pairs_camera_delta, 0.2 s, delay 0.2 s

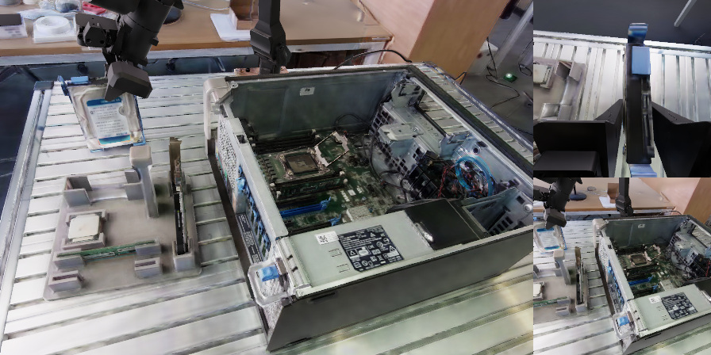R -285 -156 596, -59 68 44, -38 -71 59, 20. Camera 487, 11 -68 -72

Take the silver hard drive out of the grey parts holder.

position x=+0 y=+1 z=+0 rotation rx=-0.1 ry=-0.1 rz=+0.2 grip=+35
